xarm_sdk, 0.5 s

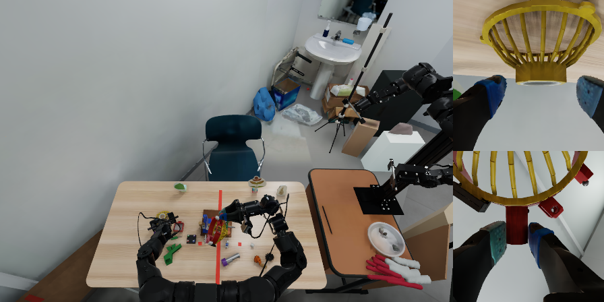R 271 -38 444, -20 98 -1, -82 -16 55, 16. L 429 305 45, 64 31 -70, -43 90 1, 61. Camera -68 -62 1273, 62 0 -78, -1 -100 -1
right.set_servo_cartesian([271.4, -38.5, 444.0, 91.3, 56.7, -167.4])
right.set_gripper_position(143)
left.set_servo_cartesian([429.0, 305.0, 45.2, 179.6, 45.5, -154.9])
left.set_gripper_position(560)

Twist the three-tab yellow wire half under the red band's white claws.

right.set_servo_cartesian([271.5, -38.7, 443.8, 91.4, 56.7, -167.3])
right.set_gripper_position(0)
left.set_servo_cartesian([431.3, 306.0, 43.4, 179.9, 45.6, -153.1])
left.set_gripper_position(0)
